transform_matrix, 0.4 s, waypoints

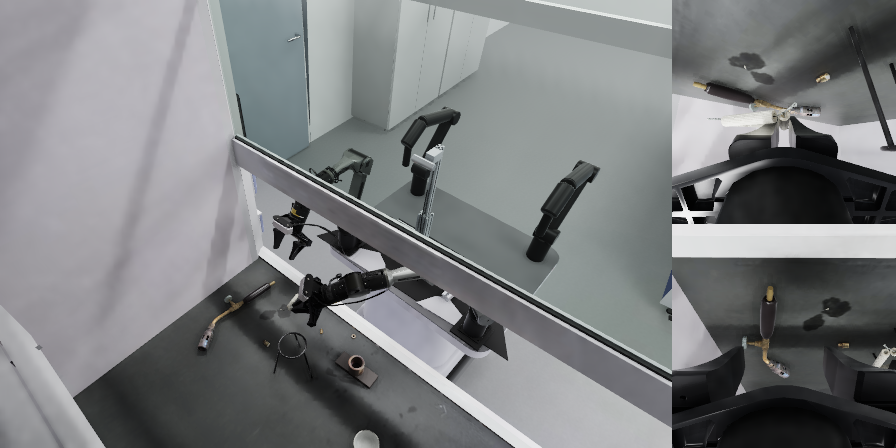R 337 -282 153, 58 2 -81, -4 100 0, 70. L 447 -106 111, 50 -62 -60, 77 64 -2, 10. Camera 889 480 1155, -53 -50 -69, -69 73 0
right matrix: -0.813 -0.043 0.580 0.337 -0.037 0.999 0.022 -0.282 -0.581 -0.003 -0.814 0.153; gripper: 0.070
left matrix: -0.399 0.769 0.499 0.447 0.450 0.639 -0.624 -0.106 -0.799 -0.024 -0.601 0.111; gripper: 0.010

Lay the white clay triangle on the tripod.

right matrix: -0.813 -0.044 0.581 0.337 -0.037 0.999 0.024 -0.282 -0.581 -0.002 -0.814 0.153
left matrix: -0.397 0.629 0.669 0.486 0.323 0.777 -0.539 -0.036 -0.859 0.002 -0.512 0.215; gripper: 0.003
